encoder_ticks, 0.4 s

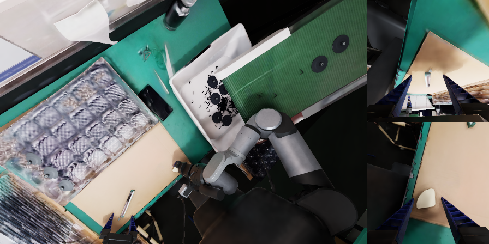R joints -51 -34 87 -127 -39 71 -91, 111 22 28, -11 37 -92, 96 28 0, 71. L joints 35 26 30 -110 72 82 1, 113 359 17, 22 -38 -90, 86 51 0, 85. Camera 540 26 753, -32 -21 -93, -54 -76 36
1466,1658,3042,602,1608,2852,1016,71,2444,2340,2390,796,2872,2979,2059,85

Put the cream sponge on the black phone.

1475,1660,3051,617,1620,2838,1010,72,2444,2340,2390,796,2872,2979,2059,86
